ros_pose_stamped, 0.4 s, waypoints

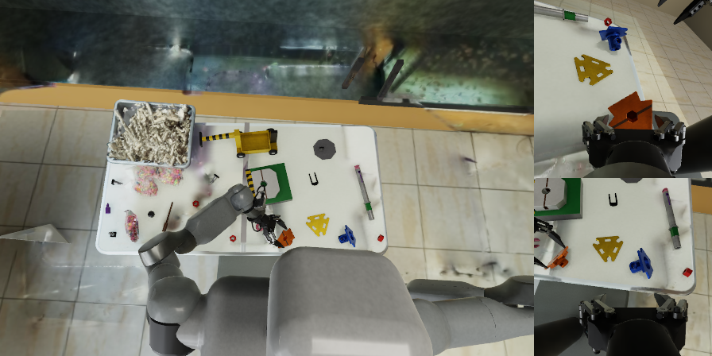R 180 -269 146, 37 6 -93, 18 -98 1, 89. L 267 -35 29, -36 -66 -66, -92 13 38, 89. Camera 70 47 1388, 32 0 -95, 5 -100 1
right_pose: {position: {x: 0.1802, y: -0.2692, z: 0.1459}, orientation: {x: -0.978, y: -0.089, z: -0.188, w: 0.013}}
right_gripper: {position: 0.0894}
left_pose: {position: {x: 0.2674, y: -0.0353, z: 0.0294}, orientation: {x: 0.650, y: -0.638, z: 0.111, w: 0.398}}
left_gripper: {position: 0.0886}

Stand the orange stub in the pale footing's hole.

right_pose: {position: {x: 0.1802, y: -0.2694, z: 0.1459}, orientation: {x: -0.978, y: -0.089, z: -0.188, w: 0.014}}
left_pose: {position: {x: 0.2643, y: -0.0391, z: 0.0244}, orientation: {x: 0.650, y: -0.637, z: 0.109, w: 0.399}}
left_gripper: {position: 0.0474}
